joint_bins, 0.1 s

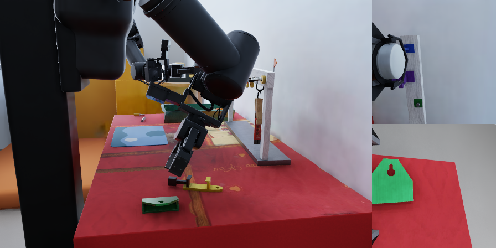R joints -46 -79 85 -96 33 -60 74, 132 -460 69, -48 -26 -84, 1 95 -31, 100. L joints 3 74 -61 -124 23 -36 51, 329 198 240, 96 -29 1, -29 -96 -1, 41. Camera 73 -1070 334, 15 96 -24, 99 -15 0

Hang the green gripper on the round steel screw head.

128 129 128 130 127 127 129 242 128 129 128 127 130 128 128 0
